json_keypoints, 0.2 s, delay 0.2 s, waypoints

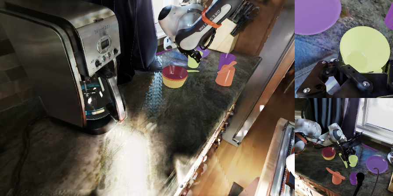R 586 -255 48, -19 -65 -73, -97 26 2, 70. Camera 230 534 422, 51 -59 -63, -74 -67 2
{"arm": {"points": [608.8, -177.0, 135.8, 629.7, -266.8, 46.9, 543.2, -243.9, 48.5]}}

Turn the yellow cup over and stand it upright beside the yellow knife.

{"arm": {"points": [613.0, -179.0, 136.2, 614.4, -265.7, 49.6, 566.3, -252.7, 50.1]}}
